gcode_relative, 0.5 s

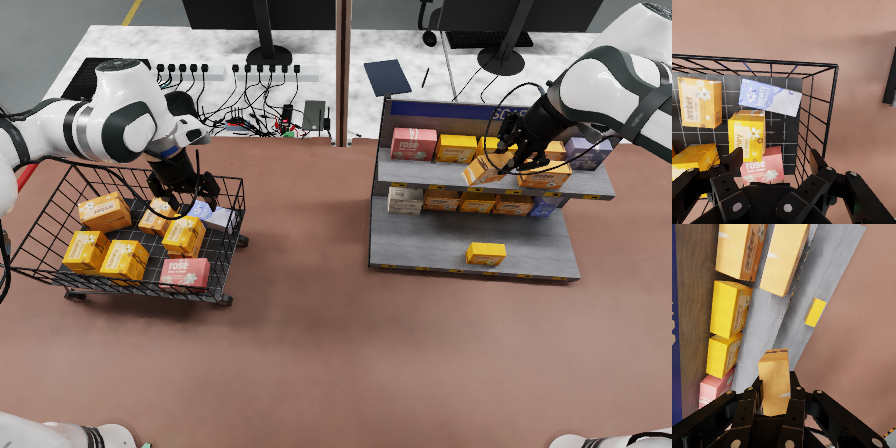R 558 -338 383, 4 28 -96, -94 -31 -13, 34. L 501 347 271, -14 -10 -99, -6 -99 11, 89. Camera -6 10 1011, 54 1 -84, 2 -100 0

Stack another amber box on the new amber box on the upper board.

T1 G91 G1 X18.6 Y-54.4 Z13.8 A-5.0 B1.3 C-7.7 S0.0
T2 G91 G1 X12.1 Y35.8 Z-10.2 A4.6 B0.8 C-1.4 S89.0
